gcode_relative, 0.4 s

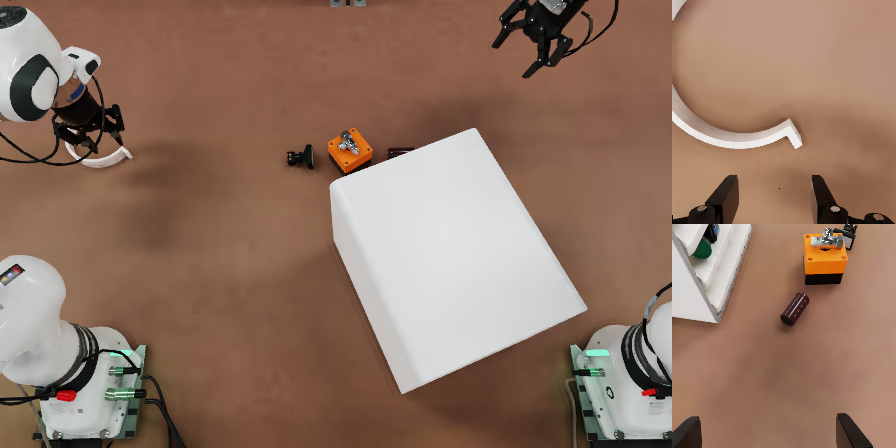R 576 -323 207, -32 48 -82, 84 55 0, 89. L 467 549 94, -4 -2 -100, 34 -94 1, 52. Camera -112 18 1019, 38 2 -93, 0 -100 -2

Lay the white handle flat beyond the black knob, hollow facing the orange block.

T1 G91 G1 X0.0 Y0.0 Z0.0 A0.0 B0.0 C0.0 S89.4
T2 G91 G1 X0.3 Y51.3 Z2.7 A-0.3 B0.1 C13.4 S45.3
